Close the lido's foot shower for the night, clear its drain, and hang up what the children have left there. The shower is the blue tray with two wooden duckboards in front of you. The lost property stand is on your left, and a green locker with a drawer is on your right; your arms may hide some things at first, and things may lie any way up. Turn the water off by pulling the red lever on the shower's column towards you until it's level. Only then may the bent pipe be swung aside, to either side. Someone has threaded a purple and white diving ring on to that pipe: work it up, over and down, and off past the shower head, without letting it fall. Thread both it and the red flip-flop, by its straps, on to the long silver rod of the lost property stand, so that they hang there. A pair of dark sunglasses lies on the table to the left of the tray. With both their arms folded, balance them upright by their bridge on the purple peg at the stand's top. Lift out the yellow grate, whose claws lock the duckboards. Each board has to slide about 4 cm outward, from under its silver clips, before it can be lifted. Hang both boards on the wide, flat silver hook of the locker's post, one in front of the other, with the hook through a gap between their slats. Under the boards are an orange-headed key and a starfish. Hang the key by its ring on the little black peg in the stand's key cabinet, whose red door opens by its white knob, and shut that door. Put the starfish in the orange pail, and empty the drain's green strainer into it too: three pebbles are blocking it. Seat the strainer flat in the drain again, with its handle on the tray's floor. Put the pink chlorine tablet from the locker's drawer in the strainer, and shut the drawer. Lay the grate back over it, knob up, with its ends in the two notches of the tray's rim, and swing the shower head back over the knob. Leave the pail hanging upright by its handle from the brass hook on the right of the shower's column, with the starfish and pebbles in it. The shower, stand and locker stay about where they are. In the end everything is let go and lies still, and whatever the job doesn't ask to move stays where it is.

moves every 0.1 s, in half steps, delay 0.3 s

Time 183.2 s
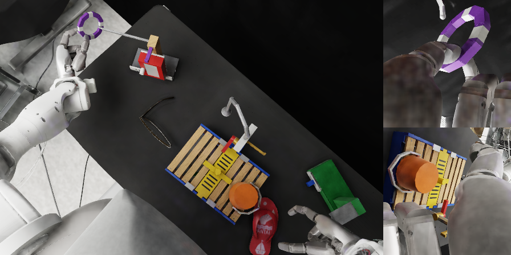C578 R561689223431569480454436439094e565622137 L413709373563494577426526562008e373671260

L527502492
L524502494
L522502493e519522483
L524502494e523526477
L527506492
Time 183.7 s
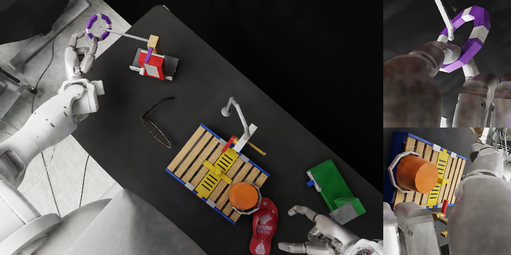C578 R561689223431569480454436439094e565622137 L420709371563494577426526562008e377676257

L524502494
L524502494
L527502492e521518485
L527500492e525522482
L525504492
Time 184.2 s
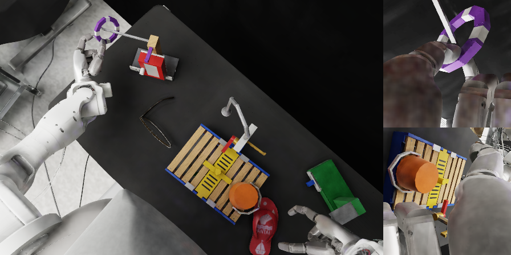C578 R561689223431569480454436439094e565622137 L426710369563494577426526562008e381680255

L524502494
L526502494
L526502494
L524502494e525516486
L524500494e527518482
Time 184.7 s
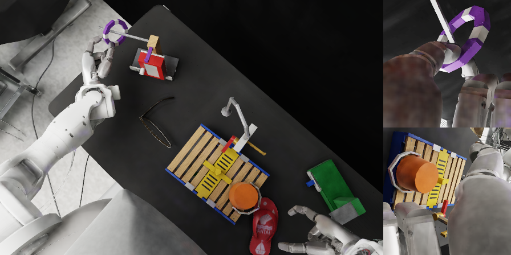C578 R561689223431569480454436439094e565622137 L433710367563494577426526562008e386683253

L525504492
L520502493
L520502495
L516500495e521512487
L514502495e525514484
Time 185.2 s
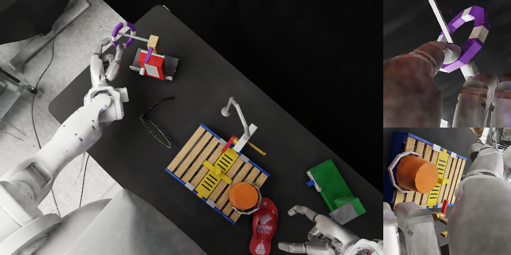C578 R561689223431569480454436439094e565622137 L439711365563494577426526562008e391686251

L516506495
L514504497
L512502497
L510502497e523510485
L510502499e525512484
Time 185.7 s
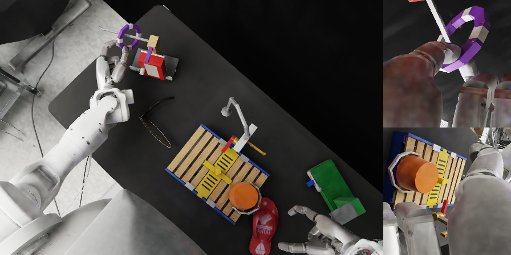C578 R561689223431569480454436439094e565622137 L444711364563494577426526562008e395689248

L510504497
L506502498
L504504498
L506504498e521508487
L506504498e525510486
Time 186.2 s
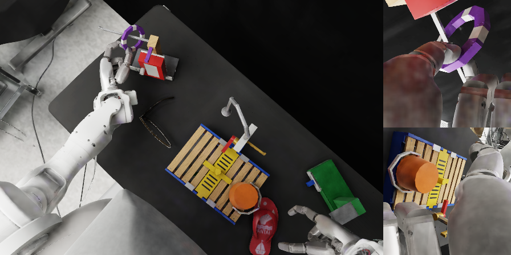C578 R561689223431569480454436439094e565622137 L446712364563494577426526562008e399690246

L506508498
L506506498
L506504498
L506504498
L506504498e521506489
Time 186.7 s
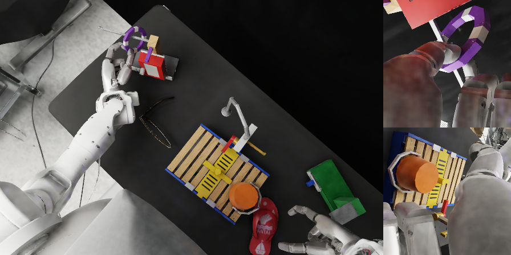C578 R561689223431569480454436439094e565622137 L447714363563494578426526562008e402692245

L506504498e525506488
L504506498
hold
hold
hold
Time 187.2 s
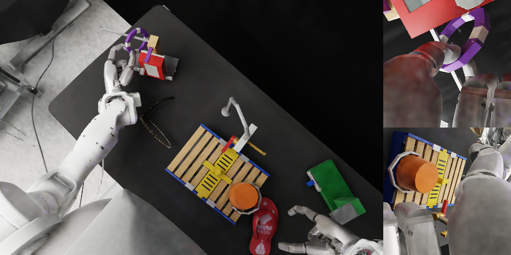C578 R561689223431569480454436439094e565622137 L448715363563494577426526562008e405692243

hold
L500502498500500500514
L500504496500500500509
L500506496500500500518
L500504496500500500514
L500500498500500500507
hold
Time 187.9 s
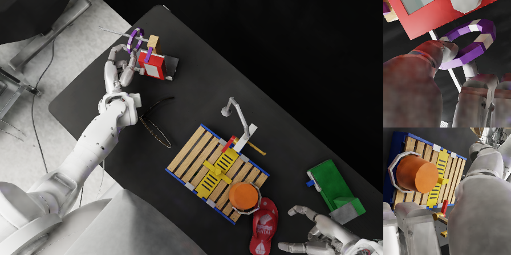C578 R561689223431569480454436439094e565622137 L449716362563494577426526562019e406693243

L494500494
L491500489
L489500487e503502482
L491500489e503502482
L493502490
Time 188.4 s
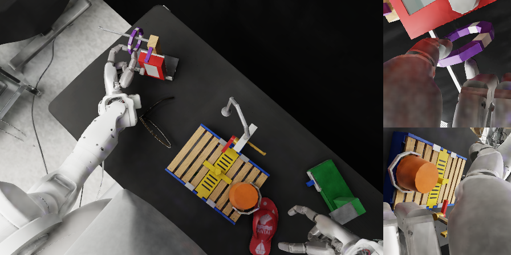C578 R561689223431569480454436439094e565622137 L448716361563494577426526562026e405693242

L493500492
L494500494
L494498494
L494498494
L494500494
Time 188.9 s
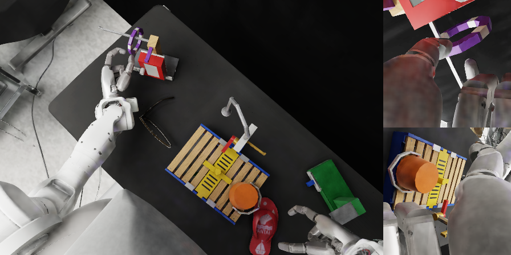C578 R561689223431569480454436439094e565622137 L446716359563494577426526562026e405693239

L494500494
L494500494
L494498494
L494498494
L494500494
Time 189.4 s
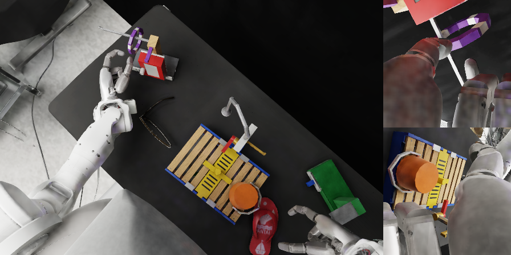C578 R561689223431569480454436439094e565622137 L444716357563494577426526562026e404693237

L494500494
L494498494
L494498494
L496500496
hold
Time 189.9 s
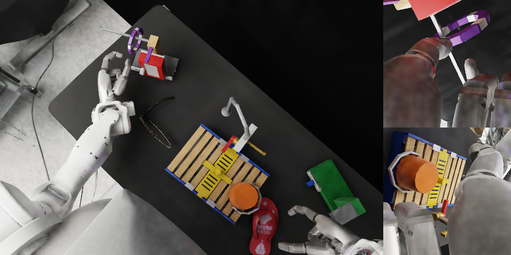C578 R561689223431569480454436439094e565622137 L443716355563494577426526562026e403692235

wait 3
R500504502503514510500
R498508504507526520500
R498510500507530522500
R500510500507530522500
R500512502507530520500
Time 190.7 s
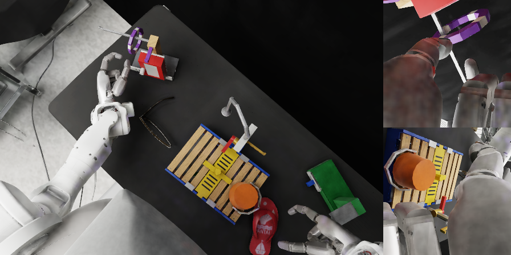C578 R560690224424564489453434441094e564623135 L443716355563494577426526562026e402692235

R498510502507530520500
R500510500507532522500
R500510500505532522500
R500510500505530522500
R500510500503530520500
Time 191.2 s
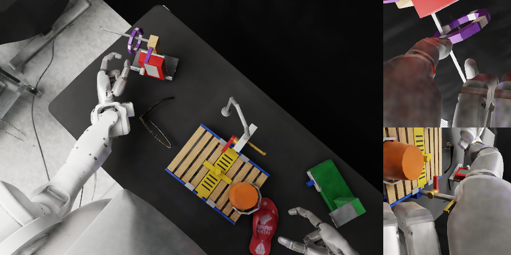C578 R560692224413546517452428451094e562626129 L443716355563494577426526562026e402692235

R498510498501532520500
R500510498501532522500
R500510496501532522500
R500508496499530520500
R500508496497530520495
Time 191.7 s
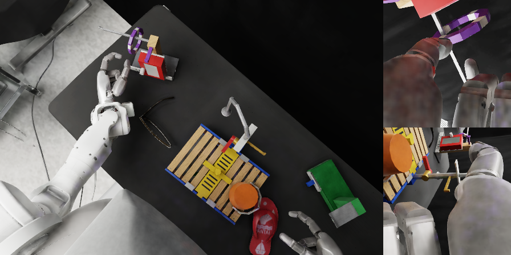C578 R560695225414527544455419463094e558627123 L443716355563494577426526562026e402692235

R500508496497532522495
R500510496497532522500
R500510494497532520500
R500510494495530522500
R500510494495530522500
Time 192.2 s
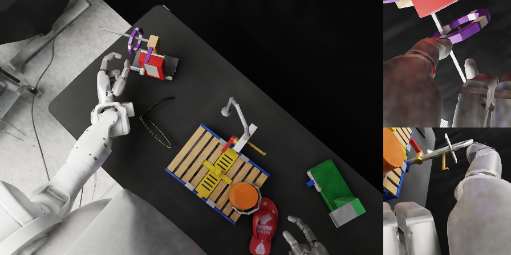C578 R560697224428512568463410477090e555628118 L443716355563494577426526562026e402692235

R500510494493530522495
R500510494492530524495
R498512494492528524500
R498512494492528524500
R498512494492528526500
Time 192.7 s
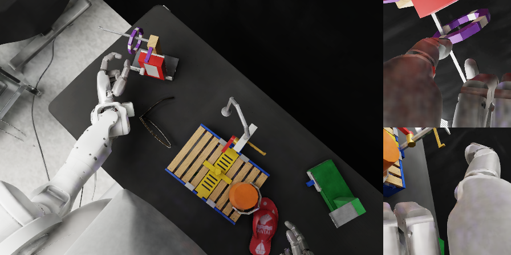C578 R560699223449503586479403491085e551628114 L443716355563494577426526562026e402692235

R499512492492526526500
R497512492492526524500
R496514494490526525500
R497514492490526527500
R497514492490526525500
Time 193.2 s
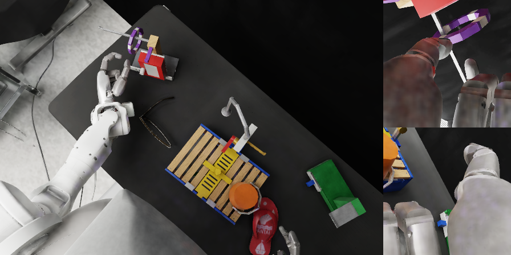C578 R559702221472500596502400501085e549628112 L443716355563494577426526562026e402692235

R497516492490524525500
R497516492492524528500
R497516492492524530500
R497518492490522529500
R497520492490522527500
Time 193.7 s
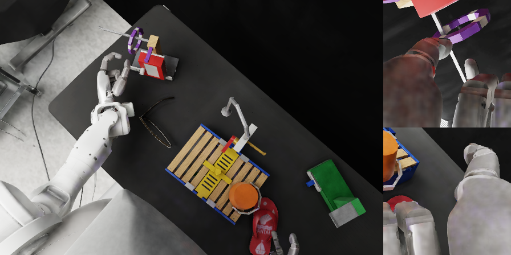C578 R559706219496505600529404505085e549628111 L443716355563494577426526562026e402692235

R495520492492522528500
R495522490492520530500
R497524490492518532500
R497526490494518532500
R497526490494518530500
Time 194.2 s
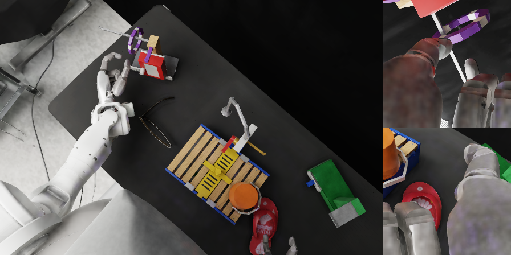C578 R558712216515514598555417504085e549628112 L443716355563494577426526562026e402692235

R498516494497510518500
R498516494497510516500
R497522492496514524500
R496518494497510520500
R498520494497510520500
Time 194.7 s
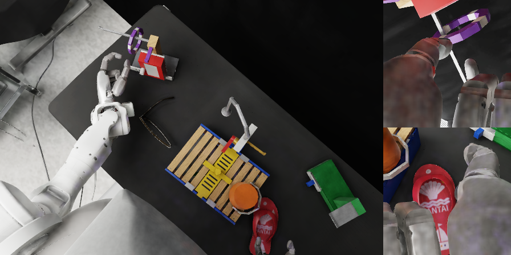C578 R557718214524523594574432498085e551629114 L443716355563494577426526562026e402692235

R499524490496512524500
R497522492499510522500
R499522492499508522500
R499524492499510522500
R499524492499510522500
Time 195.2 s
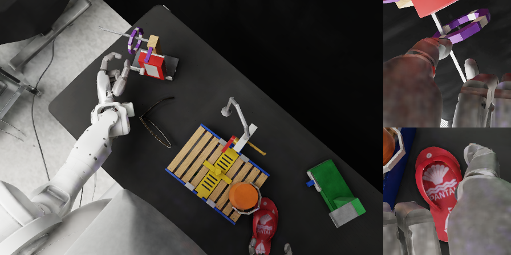C578 R557724212528531591586449491085e554629117 L443716355563494577426526562026e402692235

R499524492499510522500
R497522492499508520500
R496520494499508518500
R498518494499508516500
R498516494499506514500
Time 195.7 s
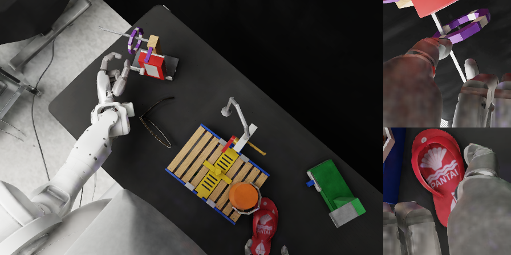C578 R556730209529538588593468483085e557631121 L443716355563494577426526562026e402692235

R498514496499504512500
R498512496499504512500
R498512494499506512500
R498512496499504510500
R498510496499504510500
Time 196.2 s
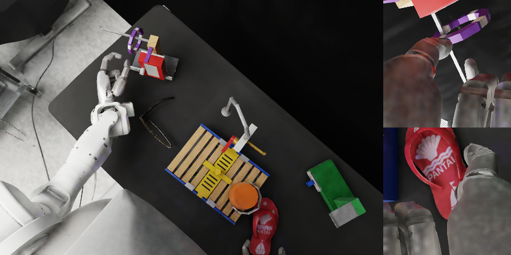C578 R556734208529543586595480478085e559632125 L443716355563494577426526562026e402692235

R498508496499504508500e498510498
R498508498500502506500e496510498
R496510494500502506500
R498508496499502508500
R500506498499502508500
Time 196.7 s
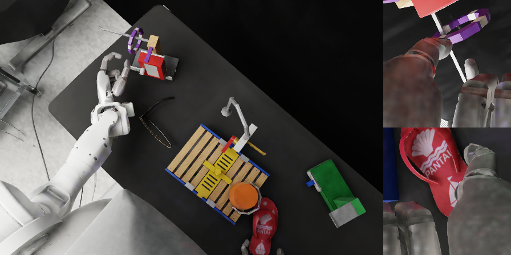C578 R556736207528546584596487474085e560634126 L443716355563494577426526562026e402692235

R498508498500504506500
R498508496500504506500
R500506498500502506500
R498508498499502508500
R498508496499502508500
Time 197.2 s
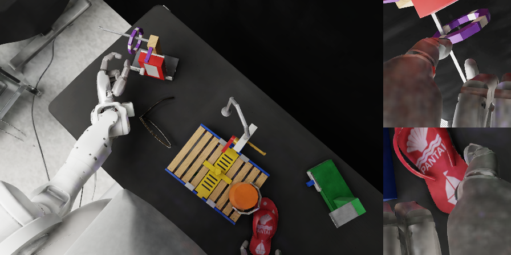C578 R556738206528547584596493472085e560635127 L443716355563494577426526562026e402692235

R498508496500502506500
R498506498500504506500
R498504498
hold
hold
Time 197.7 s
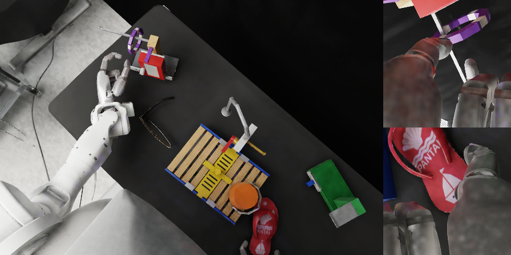C578 R556740206527549583595499469085e560637128 L443716355563494577426526562026e402692235

hold
R502504504
R501506510
R501506514500500498500
R503506512
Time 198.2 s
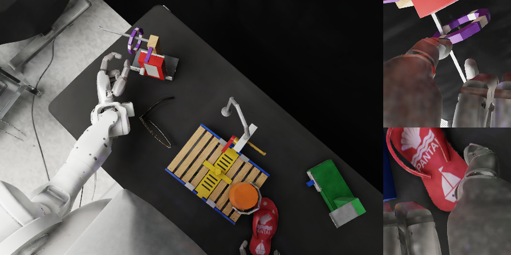C578 R556741206527549583595499469085e560638128 L443716355563494577426526562026e402692235

R503506512502502498500
R501506510
R501504508
R501504508
R502504506
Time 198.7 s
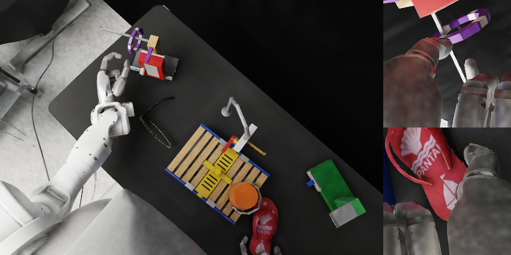C578 R556742209528549583595499468085e561639130 L443716355563494577426526562026e402692235

R504504506e494510494
R503502508e494512494
R500506502
R502504506
R502504506
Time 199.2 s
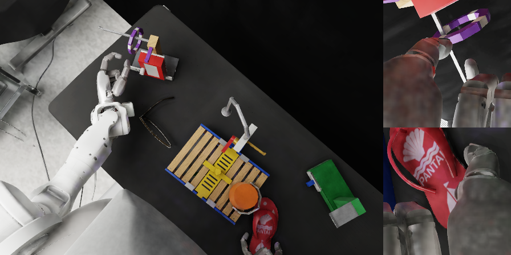C578 R557743211529548583595499468085e561641131 L443716355563494577426526562026e402692235

R502504504
R500504502500500500480
R500506502500500500480
R500508502500502500494
R500508502
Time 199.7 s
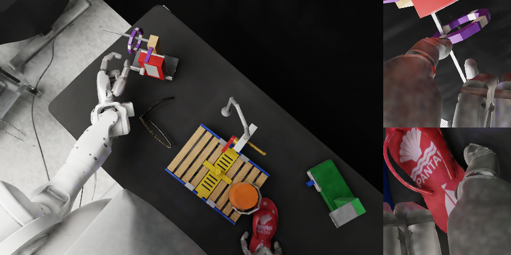C578 R557744212528549583595498468072e561642132 L443716355563494577426526562026e402692235

R500506500500500498460e494510494
R500504500500500498460e494508494
R498504498498500500460
R500502498498500500460
R500502498500500500460
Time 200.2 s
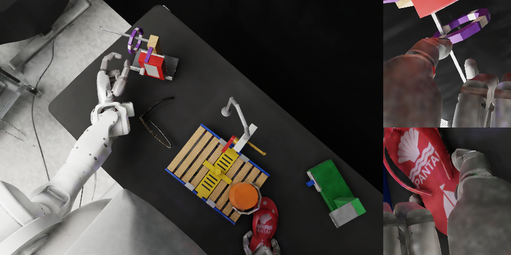C578 R558745213529547583595498467059e560643132 L443716355563494577426526562026e402692235

R498502500500498500460
R498502500
hold
hold
hold
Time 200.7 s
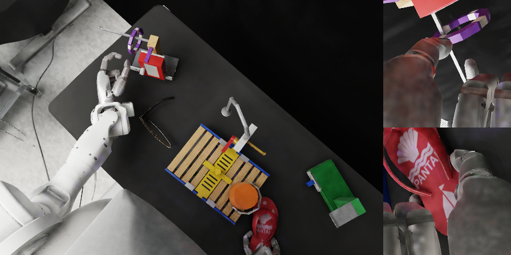C578 R558745213529548583595498468058e560643131 L443716355563494577426526562026e402692235

R500490498
R500478498
R502472500
R502472500500502500460
R502472500500502500480
R502472500
R504484500
